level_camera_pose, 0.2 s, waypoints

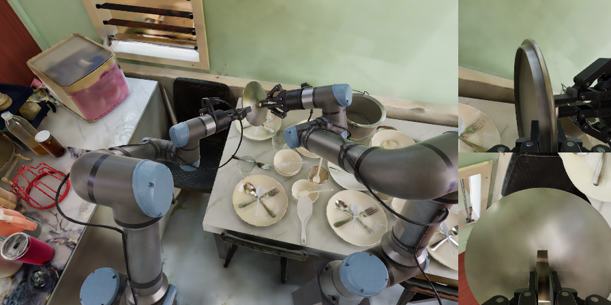R 119 779 753, -78 51 37, 23 78 -58, 14. L 49 776 719, 78 22 59, 59 -58 -56, 16. Camera 1075, -2 83 55, 100 3 0
R530695438422551537523578442014 L512694430578522559559442444016

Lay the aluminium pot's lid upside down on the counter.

R530695438422551537523578442042 L512694430578522559559442444004
